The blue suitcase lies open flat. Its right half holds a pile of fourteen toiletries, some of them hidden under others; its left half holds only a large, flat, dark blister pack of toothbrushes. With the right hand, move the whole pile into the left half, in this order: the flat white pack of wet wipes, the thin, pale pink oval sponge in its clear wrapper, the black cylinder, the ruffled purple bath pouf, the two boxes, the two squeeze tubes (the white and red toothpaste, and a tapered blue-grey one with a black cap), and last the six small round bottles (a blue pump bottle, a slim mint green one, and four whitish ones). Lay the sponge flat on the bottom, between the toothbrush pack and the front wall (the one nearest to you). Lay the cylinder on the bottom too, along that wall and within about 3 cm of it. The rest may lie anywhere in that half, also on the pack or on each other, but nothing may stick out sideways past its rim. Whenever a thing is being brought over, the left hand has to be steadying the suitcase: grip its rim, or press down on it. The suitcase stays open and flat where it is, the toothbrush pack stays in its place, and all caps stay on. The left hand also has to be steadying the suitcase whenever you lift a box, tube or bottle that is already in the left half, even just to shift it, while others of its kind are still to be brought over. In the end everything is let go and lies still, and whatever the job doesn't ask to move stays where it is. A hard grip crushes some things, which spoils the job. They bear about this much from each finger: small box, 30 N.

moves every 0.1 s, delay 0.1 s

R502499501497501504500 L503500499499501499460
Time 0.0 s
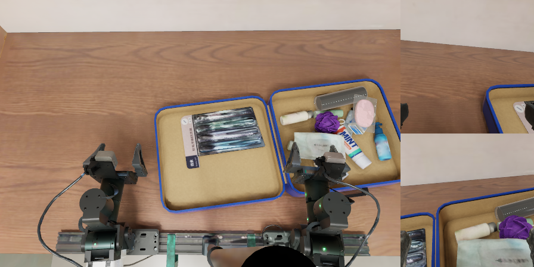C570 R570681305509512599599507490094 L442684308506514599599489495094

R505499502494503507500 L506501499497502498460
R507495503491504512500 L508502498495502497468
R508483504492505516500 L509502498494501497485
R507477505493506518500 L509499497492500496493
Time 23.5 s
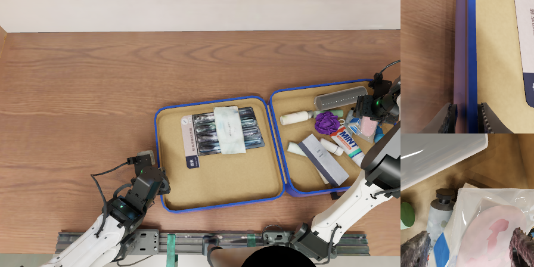C570 R629716341504598518598500478060 L464720298517575564594469511014

R498501500500500501492
R498501500500500501492
R498500500500500501492
R499500500500500501493
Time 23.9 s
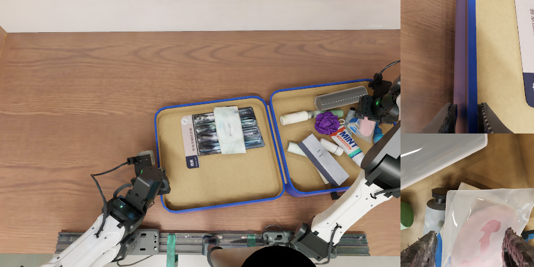C570 R629717341504598517598500478047 L464720298517575564594469511014

hold
hold
hold
hold
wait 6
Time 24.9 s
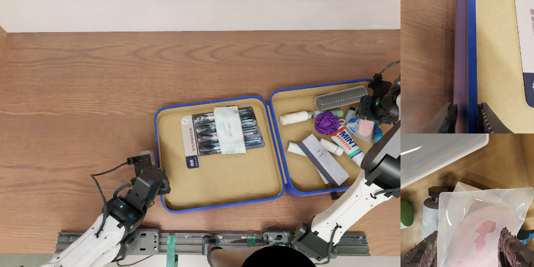C570 R629717341504598517598500478044 L464720298517575564594469511014

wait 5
R502492502502500499500
R503485502503501499500
R505473501503502498529
R507462500504504498529
R510456500505505496514
R512451500506505495500
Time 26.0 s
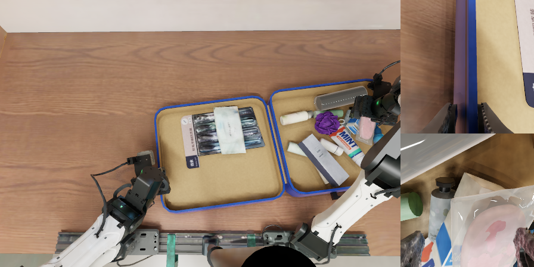C570 R627714340499599514597504477072 L464720298517575564594469511014

R511452499506504495500
R512451499507504494500
R512455498506503494500
R510459496505503494500
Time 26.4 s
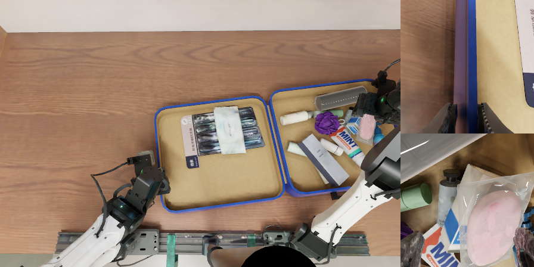C570 R626709338497599513597506475072 L464720298517575564594469511014

R511464499505503493500
R512467500506502493500
R513468502506502493500
R512469501506502493500
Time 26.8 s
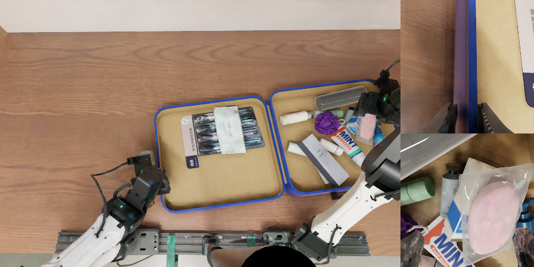C570 R625707337497599512596506474072 L464720298517575564594469511014

R512470502507502493500
R512471501506502493500
R511474501506501493500
R508483501504501495500
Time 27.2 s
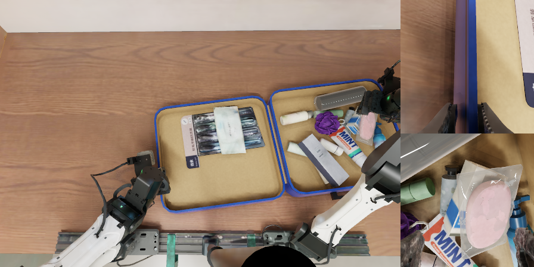C570 R627702338500599516596504473072 L464720298517575564594469512014

R505493500501500497500
R503500499
R502502499
R501503499
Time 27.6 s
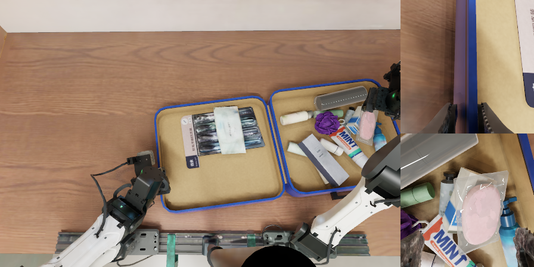C570 R628699338503598519596503473072 L464720298517575564594469512014

R500503499
R500503499
R500503499
R500503500
R499503500
R499504500
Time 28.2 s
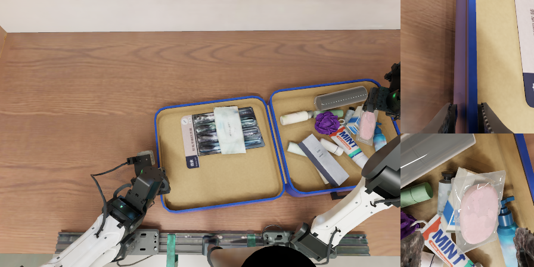C570 R629699338503598519596502472072 L464720298517575564594469512014

R499504500
R499504500
R499504500
R499504500
R499504500
R499504500
R499503500
R499502500
hold
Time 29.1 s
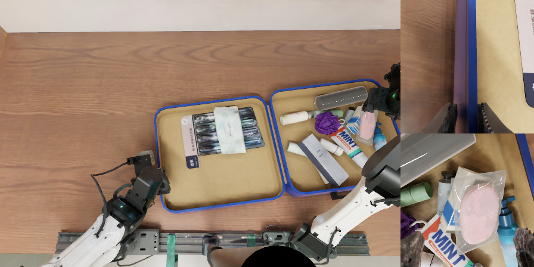C570 R628699338503598518596502473072 L464720298517575564594469512014

hold
hold
R502504499500498500512
R504508498501495501512
R506514498502492503506
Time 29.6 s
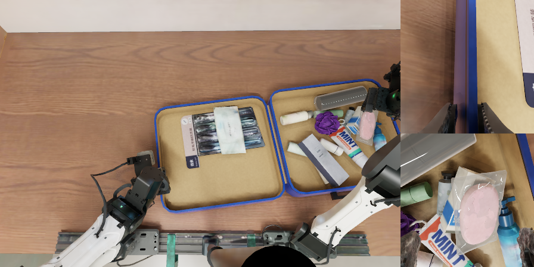C570 R629700338503598518597502474084 L464720298517575564594469512014

R508519497503489505500
R505522498504488507500
R502521500506487508500
R497520501506487508500
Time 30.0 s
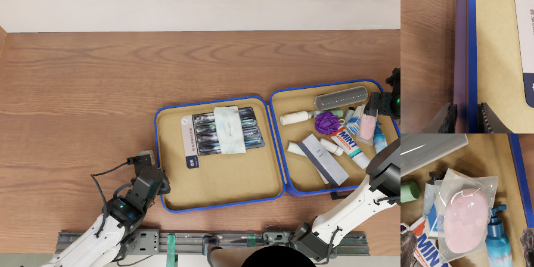C570 R634704338499598522599505484084 L464720298517575564594469512014

R494520501506488509500
R491523500505490509500
R490525499505491508500
R487524498503494507500
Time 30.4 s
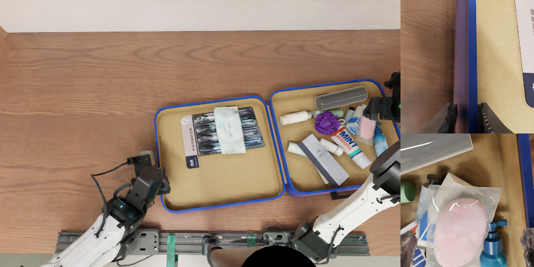C570 R634710339492596527599510494084 L464720298517575564594469512015

R486522498502496507500
R487519498502498506500
R488518499501499505500
R489514498500499505500
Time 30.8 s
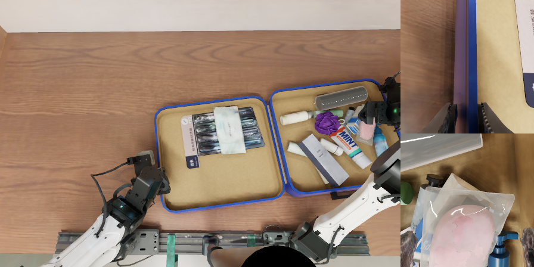C570 R633714339490595528599512497084 L464720298517575564594469512015

R489513498500499504500
R490514498501500504500
R490515497500500503500
R492514496
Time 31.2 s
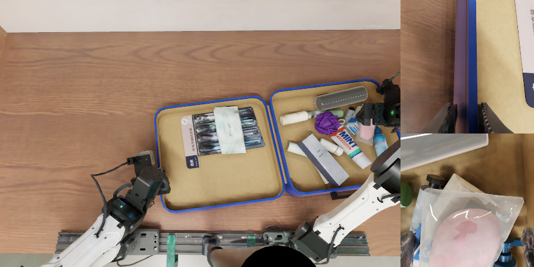C570 R632717339488595530599513498084 L464720298517575564594469512015

R494512497
R494512497
R494512497
R494511496
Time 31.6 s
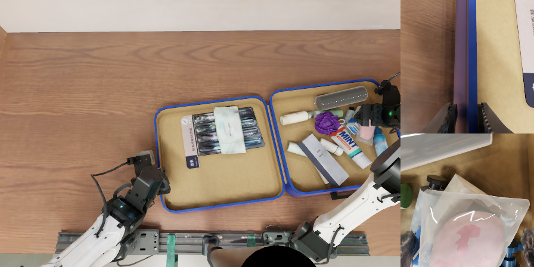C570 R631717339488595530599513498084 L464720298517575564594469512015

R495511496
R495511496
R495510496
R495510496
R496509496
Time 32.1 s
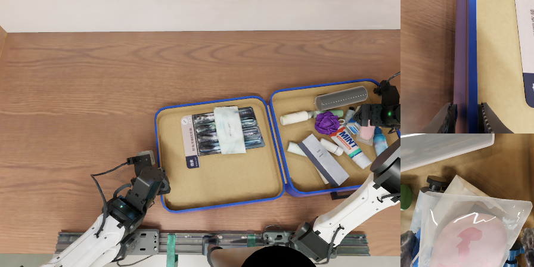C570 R631718339488595530599513498084 L464720298517575564594469512015

R497506497
R498504497
R498503498
R499502498
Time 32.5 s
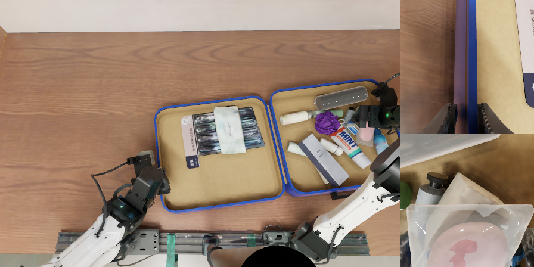C570 R630720339487595529599515498084 L464720298517575564594469512015

hold
hold
hold
hold
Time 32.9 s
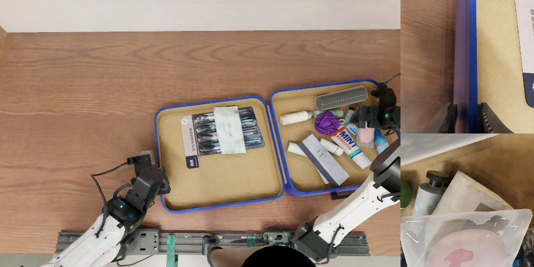C570 R630720338486595529599515498084 L464720298517575564594469512015

hold
R502497501501500500500
R504496502502500501500
R504495502502500503500
R502493503502500506500
R503491505503500508500
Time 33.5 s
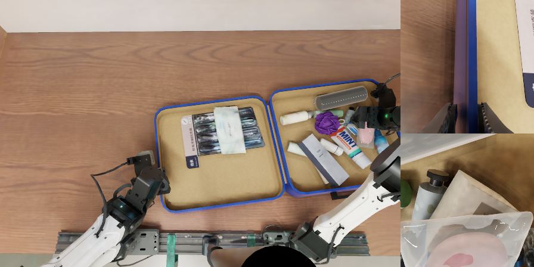C570 R629721337483595527598518497084 L464720298517575564594469512015

R506487508505500508500
R508485510506500508500
R509486510507499508500
R508488507506500506495
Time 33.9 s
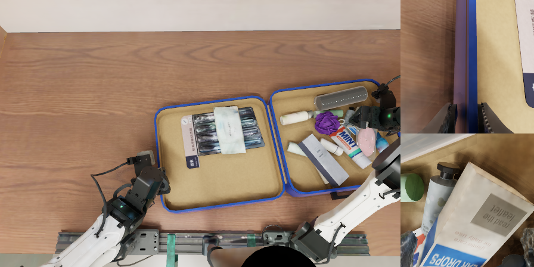C570 R627720337473593525596529496084 L464720298517575564594469512015

R507490505506501505495
R506491502505501505494
R506491501504502504492
R508492502504502503493
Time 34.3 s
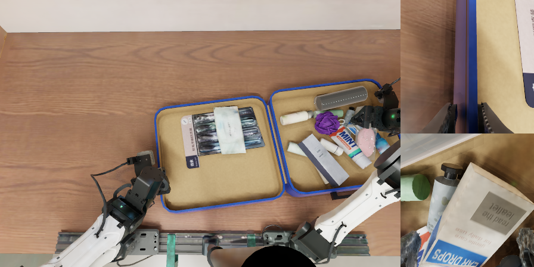C570 R628720336468591527594534495074 L464720298517575564594469512015

R507491504505501502495
R506491505505501501500
R506491505504501501500
R505491505504501501500
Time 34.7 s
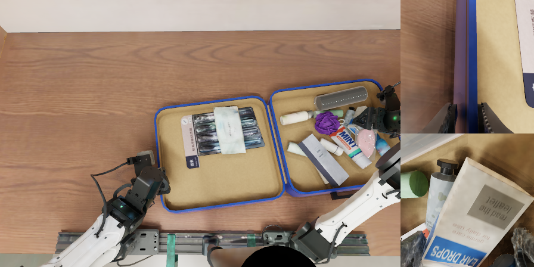C570 R628720336467590528593536494069 L464720298517575564594469512015

R506491505504500500500
R506491505504500500500
R506491505504500500495
R504493505503500500495
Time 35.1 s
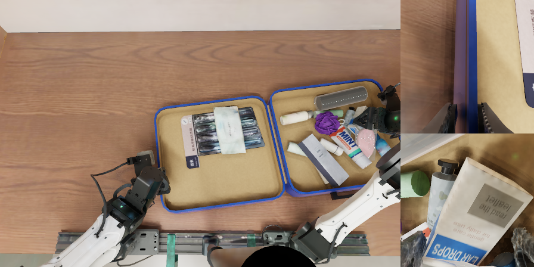C570 R629719336467590529593537493067 L464720298517575564594469512015

R502495504502500500492
R499497503502499500492
R498499502501499500492
R498500501500499500492
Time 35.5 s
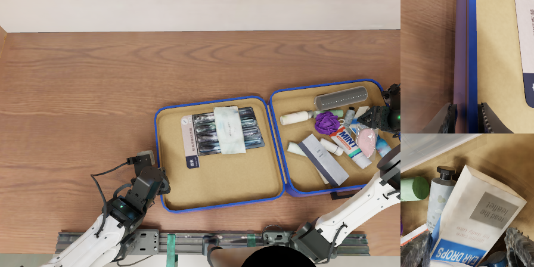C570 R630718337467589531593537494056 L464720298517575564594469512015

R498500500500499500492
R498500500500499500492
R499500500500499500494
hold
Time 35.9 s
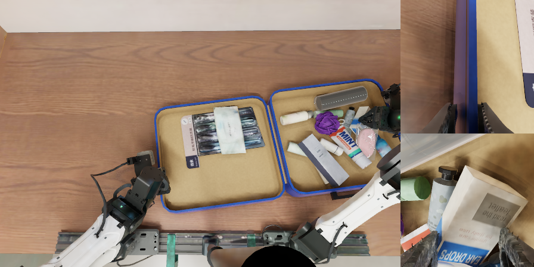C570 R630718337466589531593537494045 L464720298517575564594469512015

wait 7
R502494502501500498500
R504487503501500497500
R505475504502501497500
R507465505503501496500
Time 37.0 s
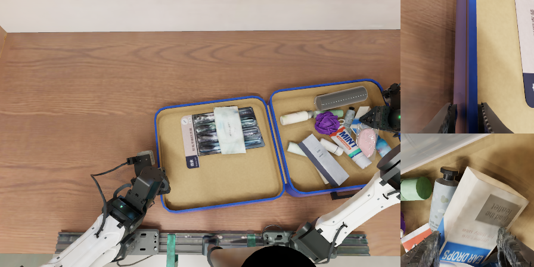C570 R630716337467589531593536495044 L464720298517575564594469512015

R499463493501502495537
R491462482498504494537
R486463475497505494517
R487471470496506491500
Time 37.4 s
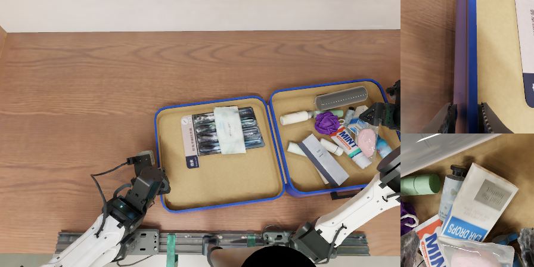C570 R629708334470591530594533493080 L464720298517575564594469512015

R490483469494506490500
R492492470493506489500
R495494478495505491500
R499494482496504489500
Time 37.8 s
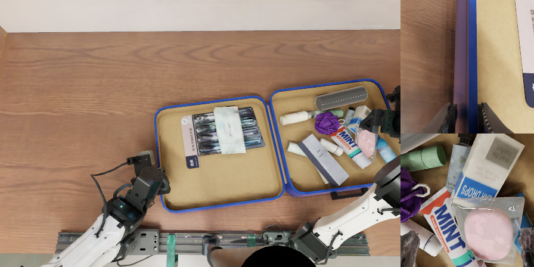C570 R626706325479594525596525487080 L464720298517575564594469512015

R503494486498504488500
R504493486498504488500
R503493487498504488500
R502492489498503490500
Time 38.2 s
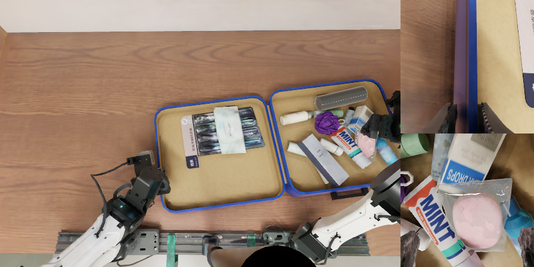C570 R629707322490597524598513485080 L464720298517575564594469512015

R501492490498503491500
R503492491499503491500
R503493491500504490500
R501492492500503492500
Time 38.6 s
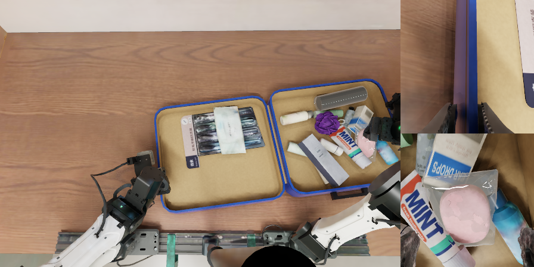C570 R631707320499598522598505483080 L464720298517575564594469512015

R498491493500503495500
R497491496500502497500
R496492497501502497500
R495491497501502498500
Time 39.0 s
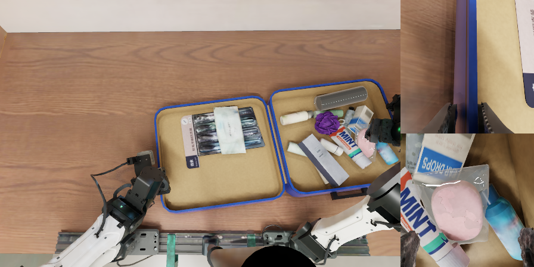C570 R632707319501598521598502483080 L464720298517575564594469512015

R495491497501502498500
R496492498
R498496499
hold
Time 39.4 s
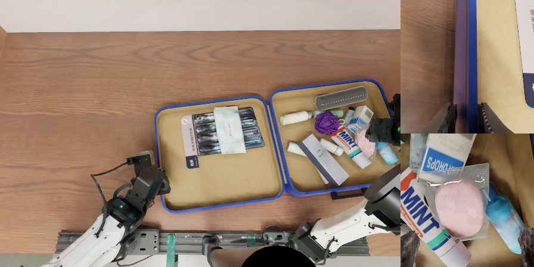C570 R631704319504597522598501481080 L464720298517575564594469512015

R499502499
hold
hold
hold
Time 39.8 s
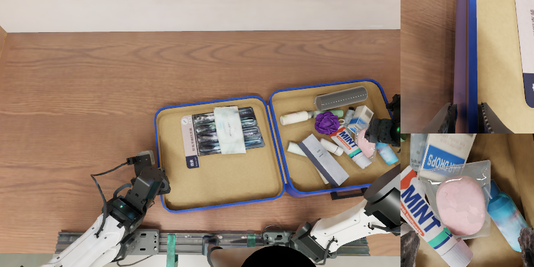C570 R630705319503598521598501481080 L464720298517575564594469512015

hold
R500500502501496499495
R499501504501493499495
R497503505500488499500
R496504507500484499500
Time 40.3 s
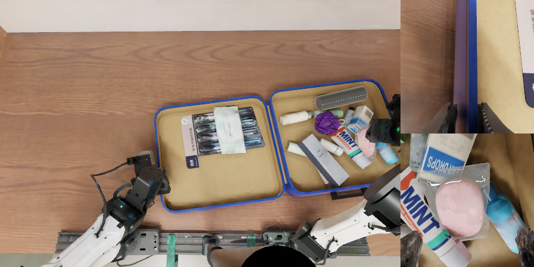C570 R630705319504597522599500484076 L464720298517575564594469512015

R495506509501481499500
R495508511501479500500
R495510512502479501500
R495512513502480501500
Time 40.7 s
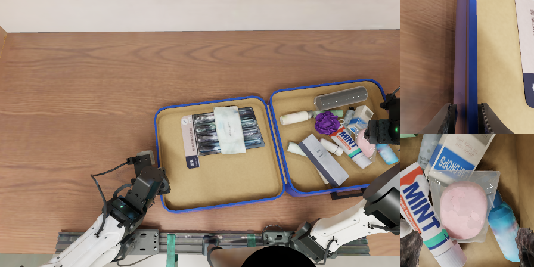C570 R629705321503597523600497501076 L464720298517575564594469512015

R496514513502482502500
R496515512502484502500
R496517511501486503500
R496519509501488503500
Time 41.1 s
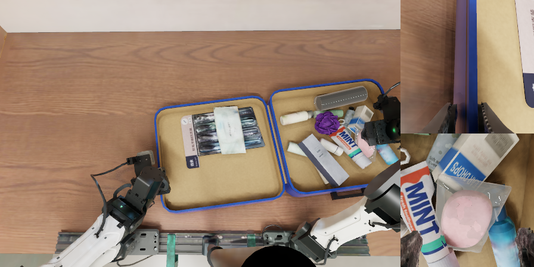C570 R628707323500597524599496516076 L464720298517575564594469512015

R496523508501491503500
R496524506500494504500
R494527502499496505500
R493528500498497505500
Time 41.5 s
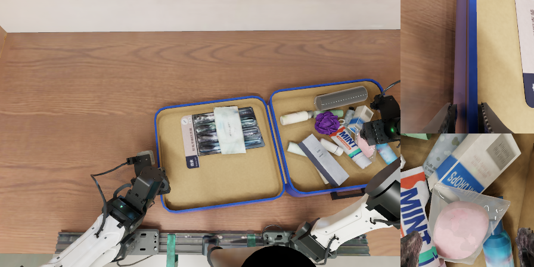C570 R629710325501596526598494521076 L464720298517575564594469512015

R493524499498497505500
R494522500499497505500
R495522500499497505500
R494520499498498505500
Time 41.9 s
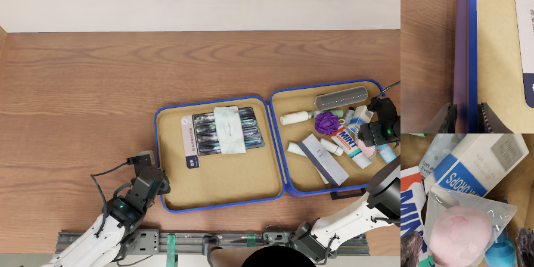C570 R629713325501596527597493521076 L464720298517575564594469512015

R494520499498498505500
R495520500499498505500
R495521500499498505500
R494522499498498505500
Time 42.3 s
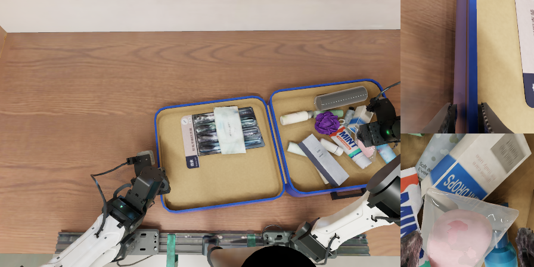C570 R629715326501596527597493522076 L464720298517575564594469512015

R494519499498498505500
R495517499499498505500
R495516499499498505500
R494516498498498505500
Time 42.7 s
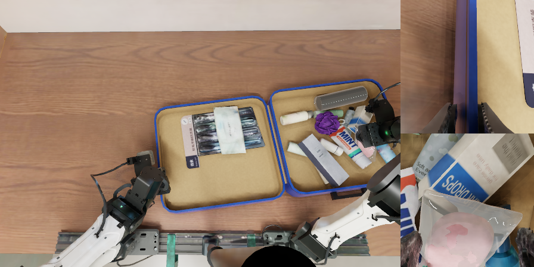C570 R629716326501596527597493522076 L464720298517575564594469512015

R494516498498498505500
R494515498498498505500
R495512499499499504500
R497506499
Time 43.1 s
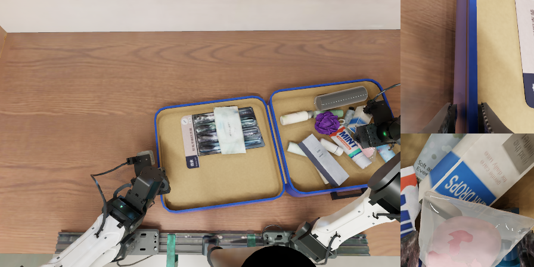C570 R628719326497597526597496523076 L464720298517575564594469512015

R499503499
R499503499
R500502499
R500502499
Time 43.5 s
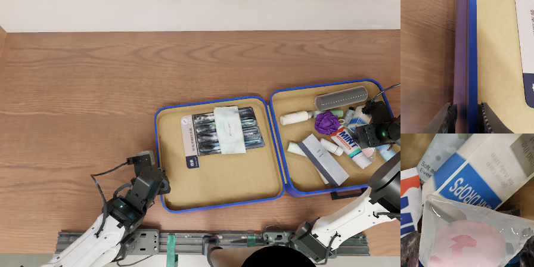C570 R628719326496596527597497523076 L464720298517575564594469512015

hold
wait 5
R500501499499500500495
R500501499499500500495
R500500499499500500494
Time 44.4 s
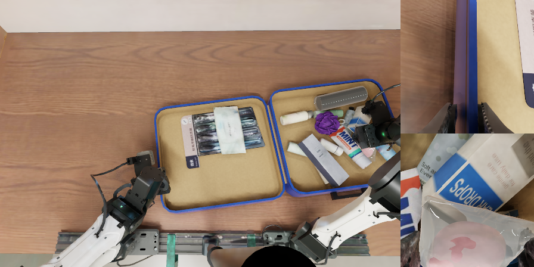C570 R628720326496596526597498523071 L464720298517575564594469512015

R500500499500500500494
R501500499500500500494
R500500499499500500494
R499500499499500500494
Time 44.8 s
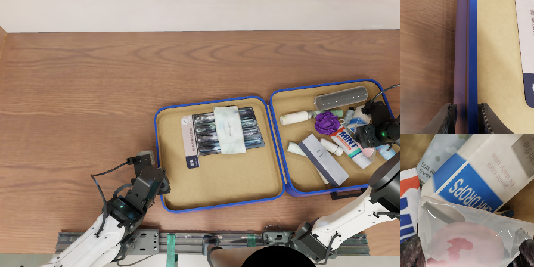C570 R628720326496596527597497523063 L464720298517575564594469512015

R500499500500500500494
R501499500500500500494
R500499499500500500494
R500499500500500500494
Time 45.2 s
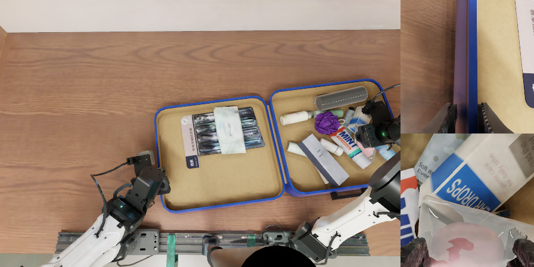C570 R628720326496596527597497523055 L464720298517575564594469512015

R500500499500500500494
R501500499499500499494
R501500497498500499494
R502500498499500499495
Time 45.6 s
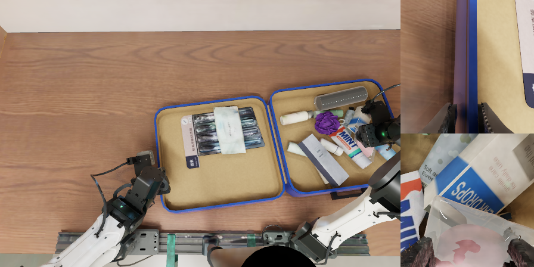C570 R627720326495596527597498524049 L464720298517575564594469512015

R502500499499500499495
R502500499499500499495
R502500499499500499507
R502500500
hold
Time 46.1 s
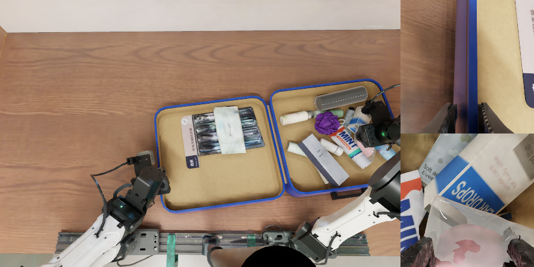C570 R627720326495596527597498524049 L464720298517575564594469512015

R502499500
R502500500
R502499500
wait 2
R503494508501500498500
R505489515502500498500
R508476518504500497500
R508464521507500497500
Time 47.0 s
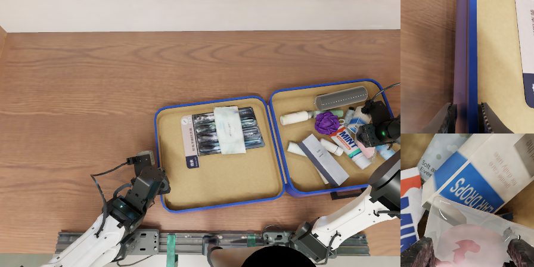C570 R628719326496597523597498524049 L464720298517575564594469512015

R507444522509500496500
R505430522511499495500
R491436514510494495500
R478444506509490496500
